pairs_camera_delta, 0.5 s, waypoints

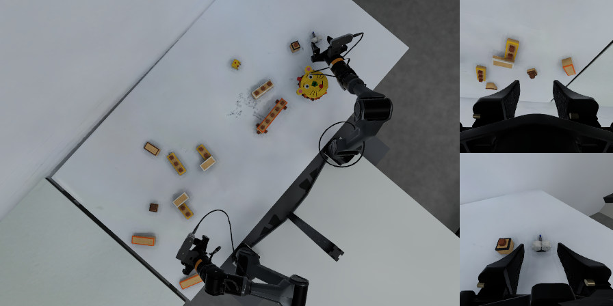R 369 -449 1299, -30 -79 53, 94 -34 2, 63. L -152 333 1161, -48 -25 84, -50 86 -3, 50. Camera 1340, 0 -4 -100

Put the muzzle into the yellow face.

R: position x=-5 y=-22 z=+37 rotation rx=+0.5 ry=+0.2 rz=-1.0 grip=+1 | L: position x=+0 y=+0 z=+0 rotation rx=-0.1 ry=-0.1 rz=+0.0 grip=+1
